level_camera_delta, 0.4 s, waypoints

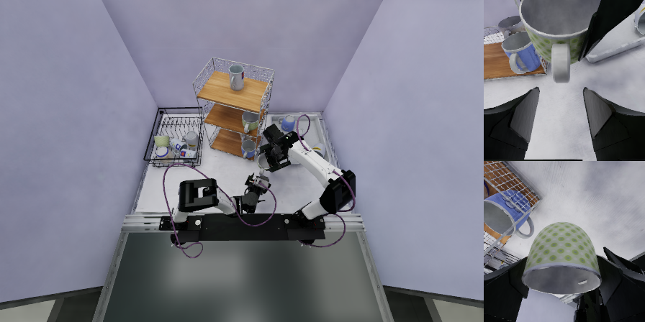R 116 778 446, -4 96 29, 40 28 -87, 83. L 80 827 385, 34 2 94, 93 17 -34, 58. Camera 956, -1 87 50, 100 1 0

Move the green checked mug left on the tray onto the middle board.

R500500500500500500458 L508489511501500495501
